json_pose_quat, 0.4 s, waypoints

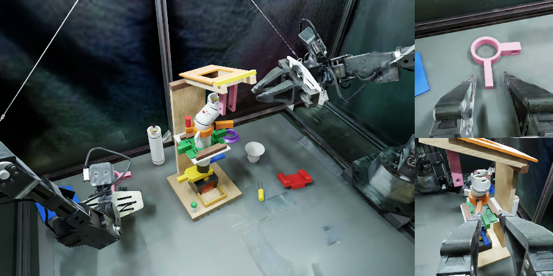R 214 -145 280, 17 97 -14, 98 -18 0, 19. L 299 217 14, 87 -14 -48, -16 -99 0, 36. Camera -225 189 633, 67 -32 -67, -42 -91 1
{"right": {"position": [0.214, -0.145, 0.280], "rotation": [0.421, -0.579, -0.484, -0.502], "gripper": 0.019}, "left": {"position": [0.299, 0.217, 0.014], "rotation": [0.041, 0.856, -0.071, 0.510], "gripper": 0.036}}

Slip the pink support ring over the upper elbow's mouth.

{"right": {"rotation": [0.422, -0.579, -0.484, -0.503], "gripper": 0.020}, "left": {"position": [0.300, 0.218, 0.012], "rotation": [0.040, 0.861, -0.063, 0.503], "gripper": 0.000}}
